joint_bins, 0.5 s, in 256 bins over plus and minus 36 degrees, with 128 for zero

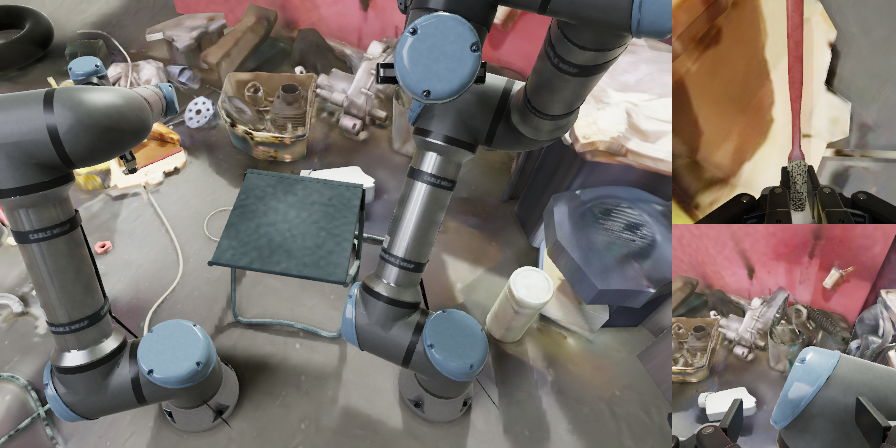R joints 63 -48 -78 -198 80 165, 271 -177 561, 79 -21 -58, -18 -98 11, 88. L joints -258 -59 90 -122 270 67, 613 507 50, 0 0 -100, -82 -57 0, 17. Camera -341 -3 971, 63 -4 -78, -4 -100 2

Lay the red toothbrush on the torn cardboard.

128 128 128 128 128 128 255 127 129 129 126 128 127 0
